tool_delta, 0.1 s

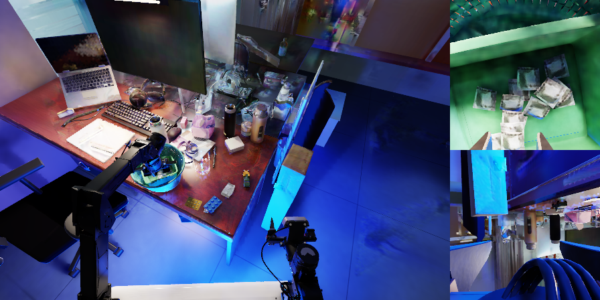R 223 751 303, -4 27 96, -100 -4 -3, 88. L -282 771 527, -9 96 27, 96 1 26, 30. Camera 839, 1 76 65, 100 -1 0

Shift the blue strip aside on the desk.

R500500500500500500501 L505503478499500501504
